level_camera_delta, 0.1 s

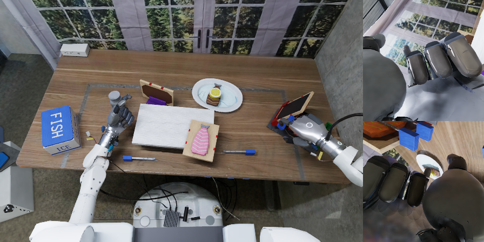R 419 817 430, -7 90 42, 21 43 -88, 40, tips -59 -135 237, -57 -185 237, -25 -143 134, -4 -144 128, 9 -151 122. L -204 764 536, 71 -69 15, 31 49 82, 36, tips -84 136 223, -82 179 223, -40 140 131, -21 144 128, -4 149 121. Camera 986, 1 86 50, 100 -1 0

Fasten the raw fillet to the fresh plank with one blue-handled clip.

R484525488489504516503t500500500i500500500 L500500500500500500503t500500500i500500500r500500500l500500500
